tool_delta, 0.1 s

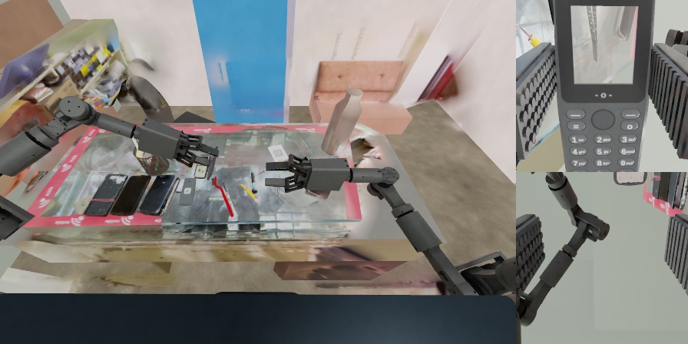R 32 445 347, -100 0 0, 0 100 0, 58. L -141 473 434, 89 46 -1, 46 -89 0, 44. Base. Head 0 52. Camera 605, 0 78 63, 100 0 0

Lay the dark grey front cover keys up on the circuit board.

R498498492500500500501 L518486492524500501496 B500500500
